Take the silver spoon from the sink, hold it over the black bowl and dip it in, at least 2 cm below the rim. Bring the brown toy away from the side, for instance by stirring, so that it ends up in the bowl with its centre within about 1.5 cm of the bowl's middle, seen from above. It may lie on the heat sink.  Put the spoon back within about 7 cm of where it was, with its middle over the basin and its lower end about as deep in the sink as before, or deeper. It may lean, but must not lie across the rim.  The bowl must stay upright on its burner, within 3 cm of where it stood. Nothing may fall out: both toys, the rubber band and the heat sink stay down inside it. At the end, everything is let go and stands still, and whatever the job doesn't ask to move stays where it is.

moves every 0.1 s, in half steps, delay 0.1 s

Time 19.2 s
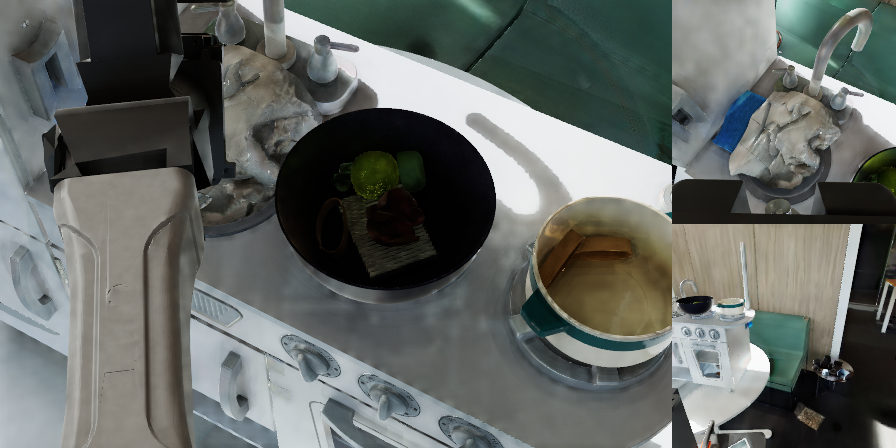C557 R477657366501568574600499500011

R496486499
R498484500
R498484500
R498484500
R498486500
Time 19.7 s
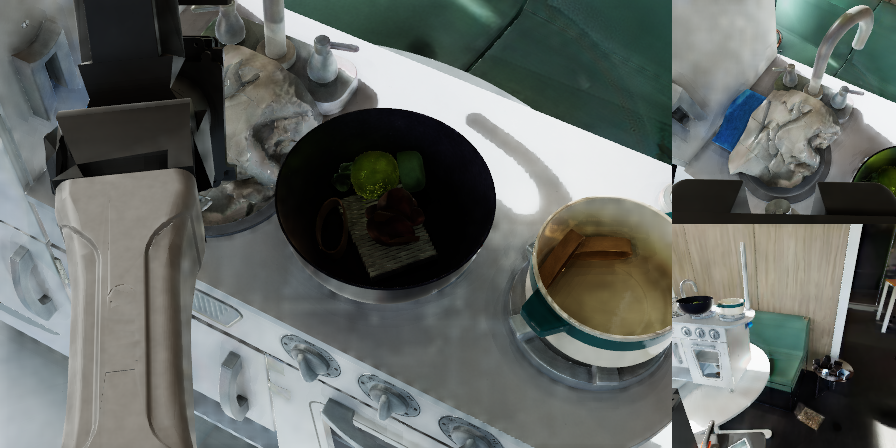C557 R477657366501568574600499500011

R498488500
R498494500
hold
hold
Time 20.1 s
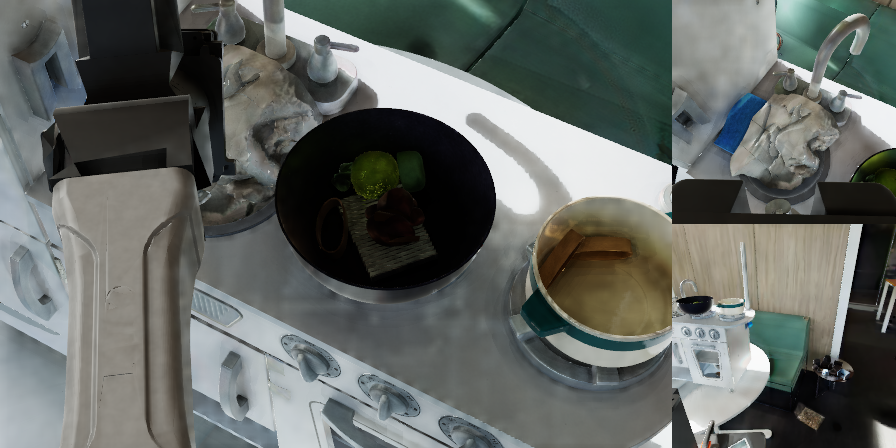C557 R477655366500567574600499500011

hold
R498518502
R497532504
R498548502500500500490
R498554500
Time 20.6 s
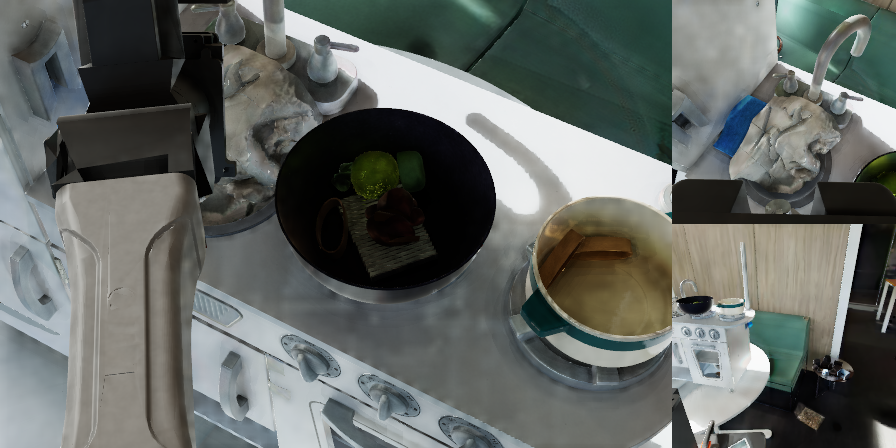C557 R477657367500565576600500500011

R500552498
R500542500500500500490
R499538504
R500542500502500500490
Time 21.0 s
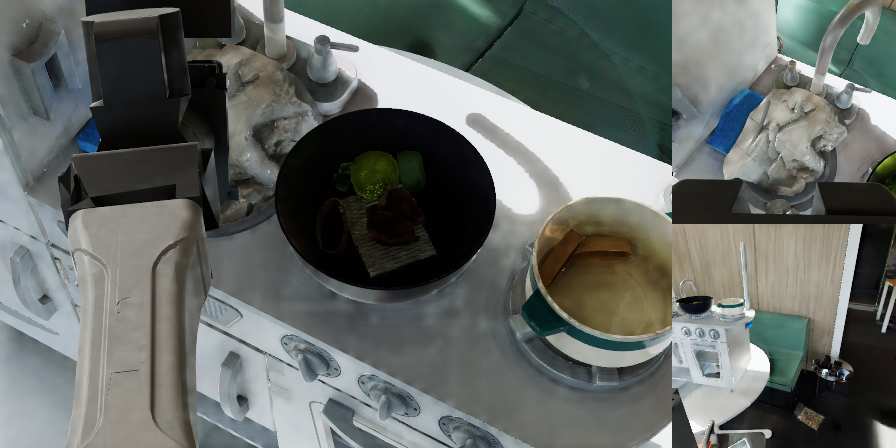C557 R477665368500564577600500500011

R500540502504500501490
R500544500502500500490
R500540502504500499490
R502544502506500499490
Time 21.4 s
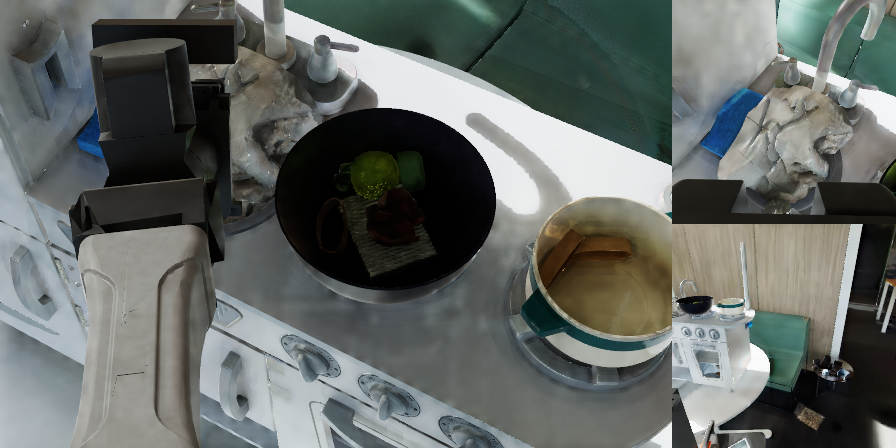C557 R477669369500561579600500500011

R501544504510500497490
R501542506514502498490
R503538506516502498490
R504536503518502498490
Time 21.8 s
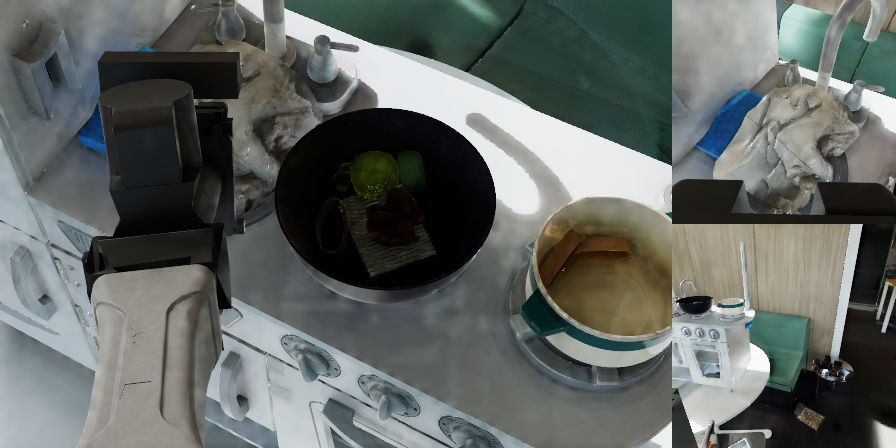C557 R476675371499552585600501501011

R504528499510502497490
R505522495
R506512497
R506512497
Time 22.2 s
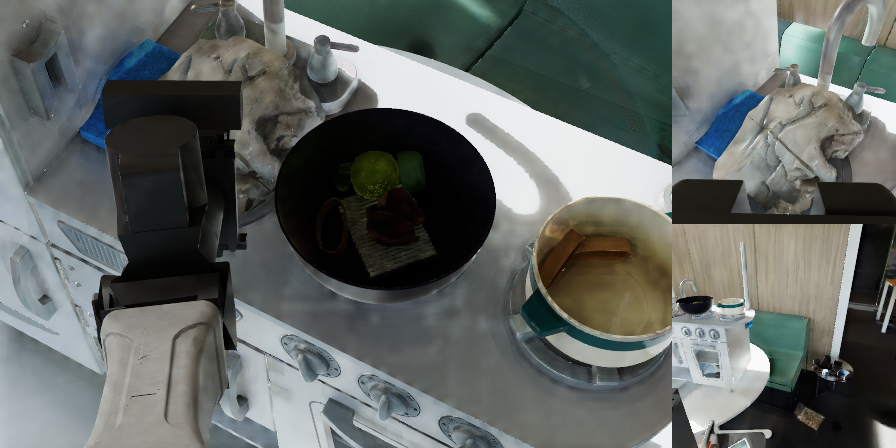C557 R476678372499545589600501501011

R506512497
R506512497
R506512497
R504510497
R504510497
R504510497
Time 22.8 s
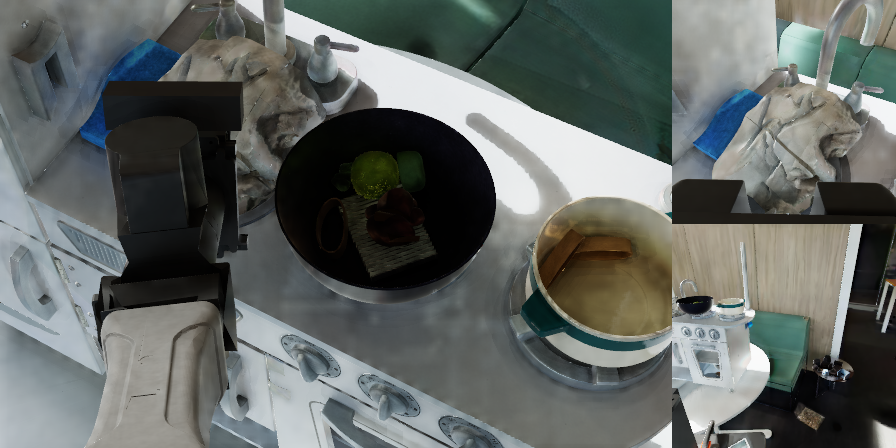C557 R477678372499545589600501500010

R502508498
R502508498
R502508498
R500508498
